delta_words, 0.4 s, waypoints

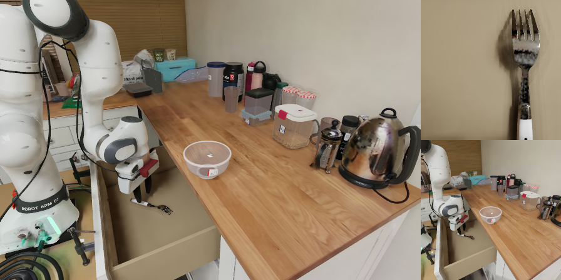R -272 644 702, -2 100 0, -37 -1 -93, 50. Camera 484, 0 48 88, 100 0 0

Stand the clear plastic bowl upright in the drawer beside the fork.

R right 10 up 158 near 17 tipnear 2 ccw 2 tipleft 3 open 1
